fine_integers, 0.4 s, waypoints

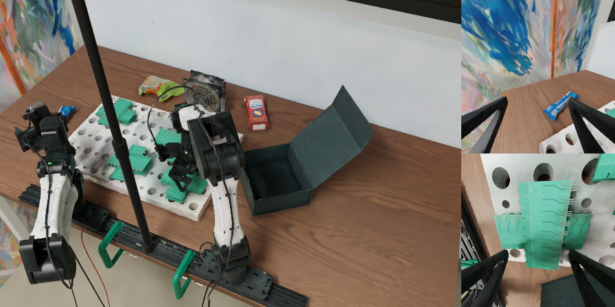R 209 -16 81, -12 5 -99, 99 1 -12, 90. L 121 445 207, 36 93 -6, 93 -36 -6, 91. Camera -445 -429 1050, 61 26 -75, 40 -92 1
20866,-1624,8109,-21303,-21379,746,9043,12123,44467,20724,-15490,-9932,-13923,9051

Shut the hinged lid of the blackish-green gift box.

30539,-8528,18547,-24202,-19602,-2409,9080,12118,44470,20724,-15478,-9940,-13945,9080
